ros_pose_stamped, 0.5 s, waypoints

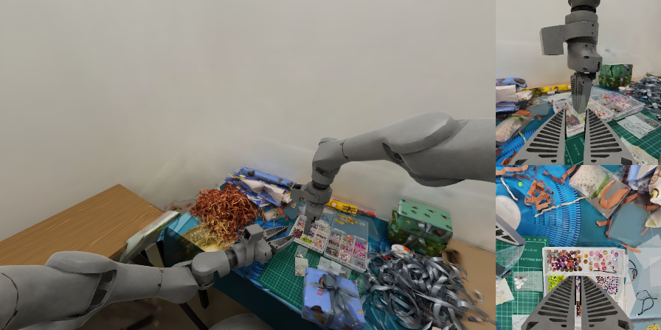R 455 -218 23, 1 3 -100, 87 -50 0, 8. L 405 -128 70, 53 -84 -14, -85 -53 0, 34. Base. Camera -118 25 675, 86 0 -51, 0 -100 0
right_pose: {position: {x: 0.4548, y: -0.2181, z: 0.0228}, orientation: {x: -0.866, y: -0.500, z: -0.014, w: 0.010}}
right_gripper: {position: 0.0076}
left_pose: {position: {x: 0.4050, y: -0.1278, z: 0.0703}, orientation: {x: 0.662, y: -0.364, z: 0.573, w: 0.318}}
left_gripper: {position: 0.0344}
base: {forward: 0.0000, left: 0.0000, turn_left: 0.000}

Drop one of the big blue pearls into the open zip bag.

right_pose: {position: {x: 0.4417, y: -0.1848, z: 0.0987}, orientation: {x: -0.919, y: -0.394, z: -0.029, w: 0.016}}
right_gripper: {position: 0.0021}
left_pose: {position: {x: 0.4049, y: -0.1278, z: 0.0702}, orientation: {x: 0.662, y: -0.364, z: 0.572, w: 0.318}}
left_gripper: {position: 0.0307}
base: {forward: 0.0000, left: 0.0000, turn_left: -0.001}
